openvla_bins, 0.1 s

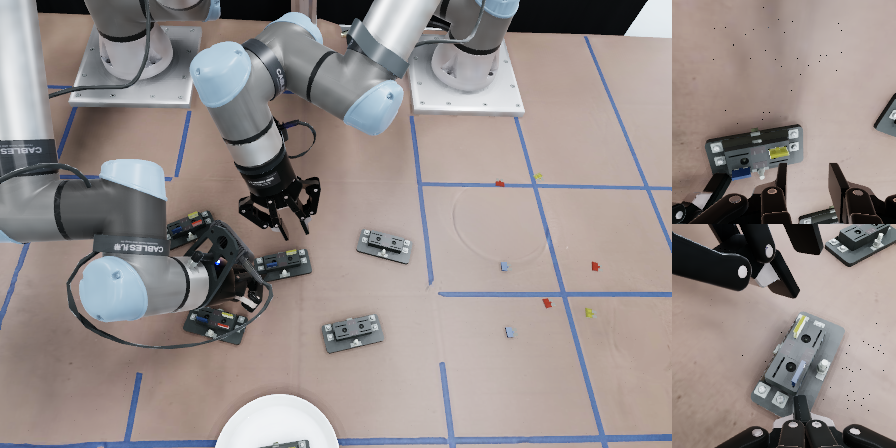R -133 90 839, 43 4 90, 66 67 -34, 0. L -69 9 819, 25 66 71, 96 -27 -9, 32. Camera 798, 6 -50 -86

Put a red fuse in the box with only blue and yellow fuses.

128 128 128 128 128 128 1 129 127 126 135 130 127 93
